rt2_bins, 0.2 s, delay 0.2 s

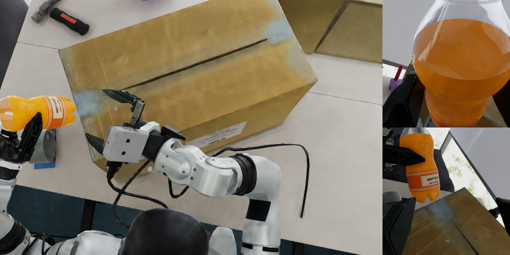R 227 179 363, 30 94 -16, 85 -19 49, 81. L 216 323 319, 90 -25 35, -39 -81 43, 58. Camera 78 -15 919, 28 6 -96, 22 -98 0

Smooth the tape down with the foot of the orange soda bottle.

0 128 128 128 128 128 128 1 128 129 113 125 133 134 200
